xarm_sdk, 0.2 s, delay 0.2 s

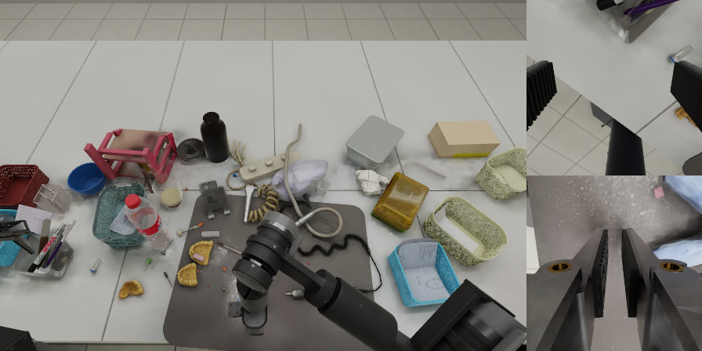R 365 -98 29, -1 0 -100, 100 0 -1, 9. L 453 413 164, -8 2 -100, 64 -76 -7, 74. Camera 254 -114 771, 57 0 -82, 0 -100 0
right.set_servo_cartesian([364.8, -98.0, 28.6, -179.3, 0.1, 89.8])
right.set_gripper_position(108)
left.set_servo_cartesian([452.7, 413.0, 164.3, -176.1, 2.6, 40.2])
left.set_gripper_position(843)

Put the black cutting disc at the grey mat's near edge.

right.set_servo_cartesian([385.3, -95.3, 73.1, -181.1, 0.4, 90.7])
right.set_gripper_position(208)
left.set_servo_cartesian([452.7, 413.0, 164.3, -176.1, 2.5, 40.3])
